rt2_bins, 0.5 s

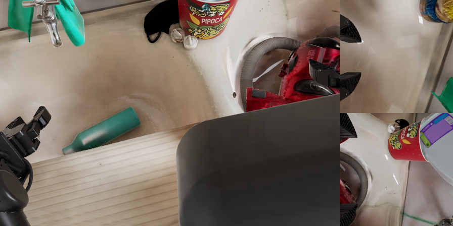R 372 -333 140, 79 22 -57, 26 -96 -1, 105. L 462 327 -25, 75 -10 -65, 10 -96 27, 53. Camera 55 86 751, 39 -10 -91, -25 -97 0

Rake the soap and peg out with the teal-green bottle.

0 128 128 128 128 128 128 0 141 121 90 95 157 179 129
